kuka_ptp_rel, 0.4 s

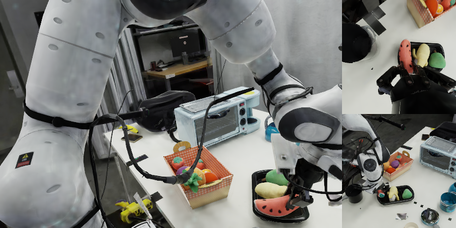R joints -10 30 -4 -119 28 134 10, 519 -65 88, -13 35 -93, 71 68 16, 33. Camera 39 -414 589, 41 85 -33, 86 -48 -18

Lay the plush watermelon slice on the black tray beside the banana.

PTP_REL {A1 0.29, A2 -0.02, A3 -0.22, A4 0.11, A5 0.05, A6 -0.24, A7 0.32}
GRIP(0.0)
